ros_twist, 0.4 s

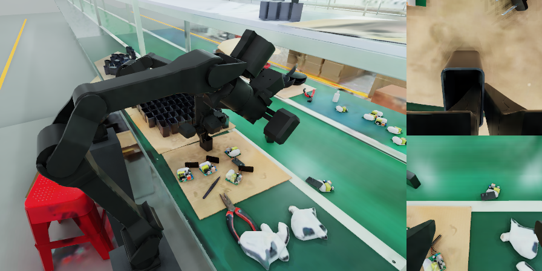R 353 -305 280, 75 0 -66, -1 -100 -1, 86. L 344 11 47, 0 1 -100, -99 -14 0, 0. Camera -23 -642 568, 41 72 -56, 87 -50 -1

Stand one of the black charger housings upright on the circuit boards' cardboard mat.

right_twist: {linear: {x: 0.000, y: 0.000, z: 0.000}, angular: {x: 0.00, y: 0.00, z: 0.00}}
right_gripper: {position: 0.086}
left_twist: {linear: {x: 0.000, y: 0.000, z: 0.000}, angular: {x: 0.00, y: -0.01, z: 0.01}}
left_gripper: {position: 0.014}
